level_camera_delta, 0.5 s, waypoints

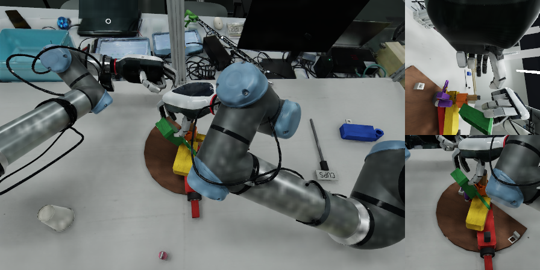R -64 581 376, -49 80 -35, -57 1 82, 63, tips -29 98 197, -29 176 197, -52 159 185, -19 106 114, -62 116 85. L -96 574 522, 60 -46 -65, -79 -28 -54, 54, tips -66 -95 181, -64 -168 184, -84 -159 173, -37 -102 119, -79 -117 77. Camera 844, 4 86 50, 100 -5 0

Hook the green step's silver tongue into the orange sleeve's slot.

R502499501502507501454t500500500i500500500m500500500r500500500 L500500500500500500506t500500500i500500500r500500500
